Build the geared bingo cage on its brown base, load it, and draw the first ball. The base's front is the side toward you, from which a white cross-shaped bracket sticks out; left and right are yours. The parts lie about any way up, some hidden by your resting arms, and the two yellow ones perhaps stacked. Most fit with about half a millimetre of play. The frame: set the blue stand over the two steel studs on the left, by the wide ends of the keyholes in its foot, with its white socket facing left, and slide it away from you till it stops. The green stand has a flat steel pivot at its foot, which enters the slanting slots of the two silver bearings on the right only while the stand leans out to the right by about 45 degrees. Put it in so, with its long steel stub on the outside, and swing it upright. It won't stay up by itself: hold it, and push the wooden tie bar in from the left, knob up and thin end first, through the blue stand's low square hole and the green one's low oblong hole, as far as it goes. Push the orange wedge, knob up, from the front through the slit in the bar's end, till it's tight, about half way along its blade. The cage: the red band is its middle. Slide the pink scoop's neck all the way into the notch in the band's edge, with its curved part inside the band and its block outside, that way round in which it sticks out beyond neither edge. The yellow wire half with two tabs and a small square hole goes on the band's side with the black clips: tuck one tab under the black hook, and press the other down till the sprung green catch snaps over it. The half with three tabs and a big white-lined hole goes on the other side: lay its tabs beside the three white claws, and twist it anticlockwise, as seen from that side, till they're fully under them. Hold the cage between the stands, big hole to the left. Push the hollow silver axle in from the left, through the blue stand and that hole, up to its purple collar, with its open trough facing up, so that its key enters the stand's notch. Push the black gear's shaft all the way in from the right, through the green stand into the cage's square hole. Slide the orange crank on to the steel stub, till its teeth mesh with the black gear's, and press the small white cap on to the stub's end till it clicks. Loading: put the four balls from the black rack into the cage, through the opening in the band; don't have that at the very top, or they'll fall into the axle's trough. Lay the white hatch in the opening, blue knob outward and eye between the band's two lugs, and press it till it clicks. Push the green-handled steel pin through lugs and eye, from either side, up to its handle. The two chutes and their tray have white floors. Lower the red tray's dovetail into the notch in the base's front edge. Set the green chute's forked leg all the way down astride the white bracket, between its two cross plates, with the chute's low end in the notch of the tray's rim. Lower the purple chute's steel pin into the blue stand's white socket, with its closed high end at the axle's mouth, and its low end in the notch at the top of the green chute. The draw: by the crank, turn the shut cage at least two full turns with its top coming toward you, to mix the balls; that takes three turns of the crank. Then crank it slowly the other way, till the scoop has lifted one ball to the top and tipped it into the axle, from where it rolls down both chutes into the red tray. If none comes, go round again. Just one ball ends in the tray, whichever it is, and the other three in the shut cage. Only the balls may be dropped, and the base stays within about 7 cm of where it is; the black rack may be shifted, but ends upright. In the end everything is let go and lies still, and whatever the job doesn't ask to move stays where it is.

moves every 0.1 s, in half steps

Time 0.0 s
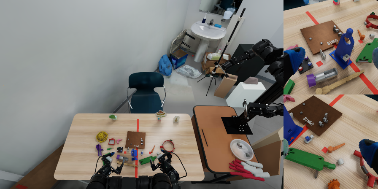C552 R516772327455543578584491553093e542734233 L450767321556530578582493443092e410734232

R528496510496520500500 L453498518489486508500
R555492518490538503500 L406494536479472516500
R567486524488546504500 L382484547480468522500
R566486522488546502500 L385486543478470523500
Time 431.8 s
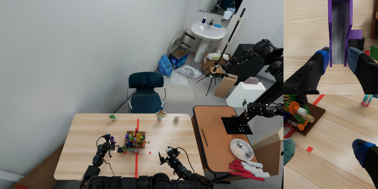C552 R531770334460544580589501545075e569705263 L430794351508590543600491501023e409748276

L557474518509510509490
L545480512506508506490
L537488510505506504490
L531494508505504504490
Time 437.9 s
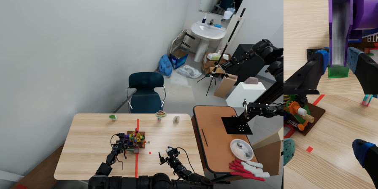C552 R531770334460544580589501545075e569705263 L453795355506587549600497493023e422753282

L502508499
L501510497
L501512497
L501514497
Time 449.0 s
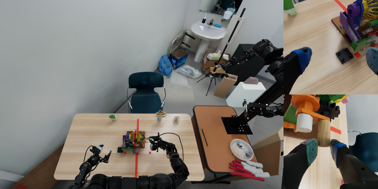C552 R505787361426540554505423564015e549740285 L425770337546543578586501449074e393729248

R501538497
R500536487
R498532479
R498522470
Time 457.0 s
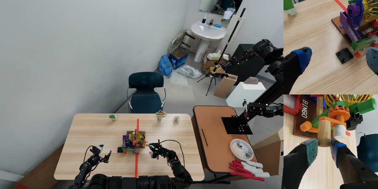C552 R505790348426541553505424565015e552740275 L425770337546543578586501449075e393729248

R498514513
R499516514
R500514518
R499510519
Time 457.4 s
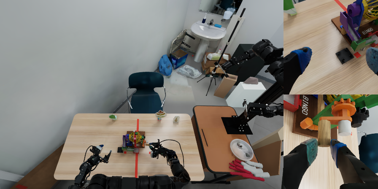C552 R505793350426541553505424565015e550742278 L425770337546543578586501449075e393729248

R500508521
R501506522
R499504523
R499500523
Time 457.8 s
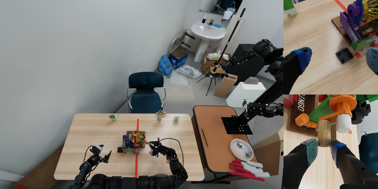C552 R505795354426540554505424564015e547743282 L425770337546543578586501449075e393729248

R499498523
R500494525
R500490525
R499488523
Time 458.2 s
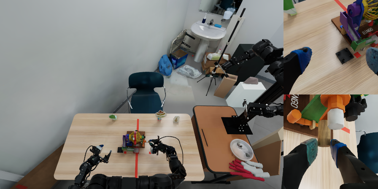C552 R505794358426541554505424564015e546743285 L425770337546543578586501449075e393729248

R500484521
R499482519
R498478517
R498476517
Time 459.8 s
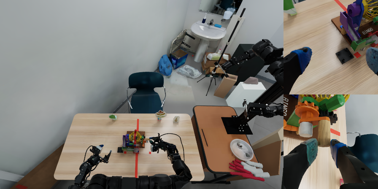C552 R505782357426541553504423564015e553738280 L425770337546543578586501449075e393729248

R497496481
R497498481
R499502480
R499504480
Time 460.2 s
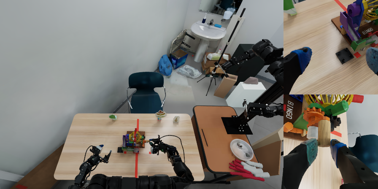C552 R505781353426540553504423564015e554738277 L425770337546543578586501449075e393729248

R498504488
R499506489
R499508489
R499508489
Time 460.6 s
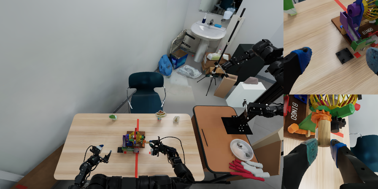C552 R504783351426541553504423564015e555738276 L425770337546543578586501449075e393729248

R500506491
R499506494
R501504497
hold
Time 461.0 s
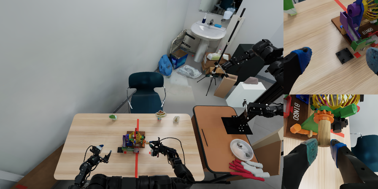C552 R504783350426540553504423564015e555738275 L425770337546543578586501449075e393729248

hold
hold
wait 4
R500500500500500500520
R500500500500500500520
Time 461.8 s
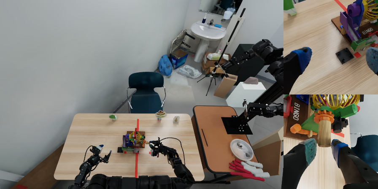C552 R504783350426540553504423564025e555738275 L425770337546543578586501449075e393729248

R500500500500500500515
hold
hold
hold
R518490486
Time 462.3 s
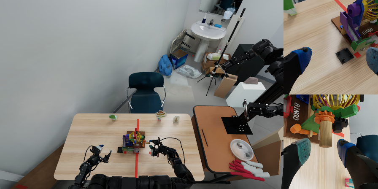C552 R505783349426541553504423564034e556737274 L425770337546543578586501449075e393729248

R534482475
R552472466487518514500
R556464461476534528500
R547474461468542533540
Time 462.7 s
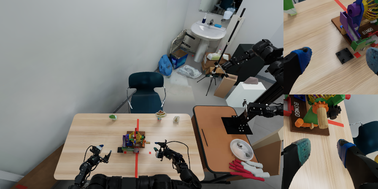C552 R515777344430537561526433570041e561730266 L425770337546543578586501449075e393729248

R538482469464546535540
R532484470463546538527
R534484471463548538508
R533484473463548538500
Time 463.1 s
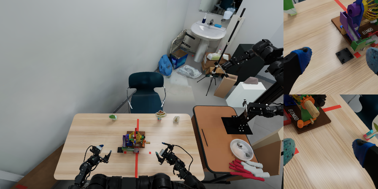C552 R524774339444537574566465567075e564721258 L425770337546543578586501449075e393729248

R532482472465546537500
R532482472465546537500
R530484471463546538500e509444484
R514492479478526523500e501472486
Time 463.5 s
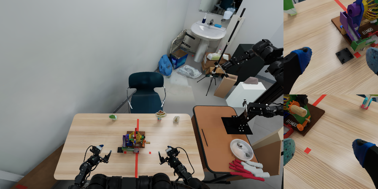C552 R531770335460543581589499545075e567711255 L425770337546543578586501449075e393729248

R502498490494506506500
hold
hold
hold
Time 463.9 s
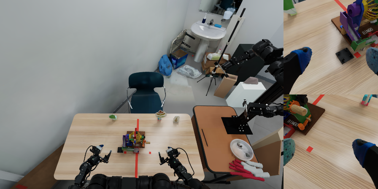C552 R531770334460544580590501544075e567710255 L425770337546543578586501449075e393729248

hold
hold
hold
hold
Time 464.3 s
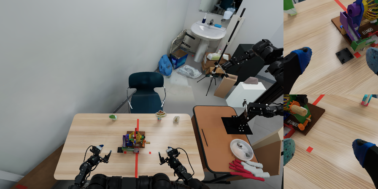C552 R531770334460544580590501544075e567710255 L425770337546543578586501449075e393729248

hold
hold
hold
hold
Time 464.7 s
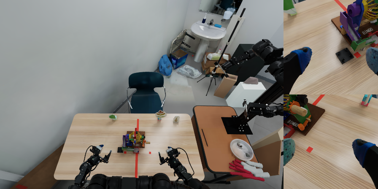C552 R531770334460544581590501544075e567710255 L425770337546543578586501449075e393729248

hold
hold
hold
hold
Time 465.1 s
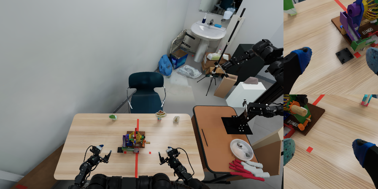C552 R531770334460544581590501544075e567710255 L425770337546543578586501449075e393729248

done
